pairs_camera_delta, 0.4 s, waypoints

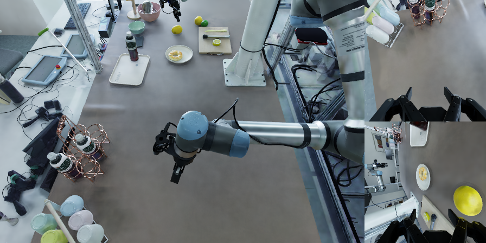R -20 -770 1605, 35 94 4, -11 0 99, 88. L -11 177 805, -14 55 82, 32 -76 56, 88. Camera 1014, -1 -57 -82

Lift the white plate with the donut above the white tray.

R: position x=-20 y=+111 z=-43 rotation rx=-4.6 ry=+3.2 rz=+11.8
